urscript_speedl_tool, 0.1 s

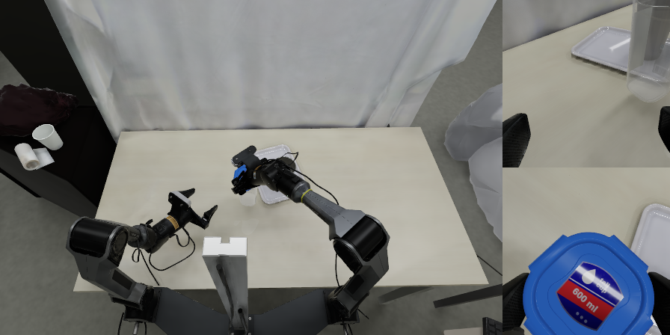R -17 789 475, -36 82 46, 78 -1 63, 87. L -170 863 424, 56 36 75, 80 1 -60, 98. Camera 990, 0 84 54, 100 0 0

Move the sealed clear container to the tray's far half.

speedl(in_tool([0.000, 0.000, 0.000, 0.00, 0.00, 0.00]), a=5) # right
rq_move(58) # right
speedl(in_tool([0.000, 0.000, 0.000, 0.00, 0.00, 0.00]), a=5) # left
rq_move(0) # left
